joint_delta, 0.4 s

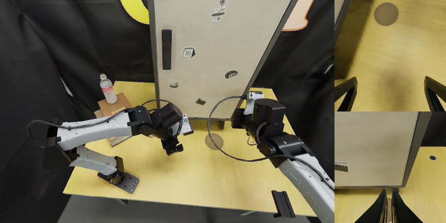R joints 36 77 74 -24 12 7, 361 -93 311, 82 34 -46, 38 -93 -1, 9. L joints -46 67 61 -52 -2 6, 208 100 196, 40 -37 -84, -77 -64 -8, 94. Camera -111 1 781, 58 26 -77, 41 -91 0

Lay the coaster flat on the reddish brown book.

R427447465457461488501 L497634570516499474501
